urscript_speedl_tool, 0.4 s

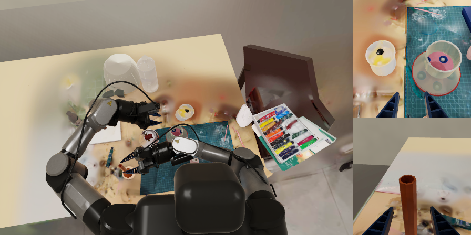R -242 1081 223, -93 26 -28, -29 -1 96, 44. L -91 1026 430, 73 67 11, 14 2 -99, 29. Camera 1217, -1 92 39, 100 1 0

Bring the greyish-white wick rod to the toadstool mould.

speedl(in_tool([0.001, -0.001, -0.079, 0.00, 0.00, 0.00]), a=5) # right
rq_move(142) # right
speedl(in_tool([-0.177, -0.130, 0.052, 0.38, -0.67, 0.09]), a=5) # left
rq_move(223) # left
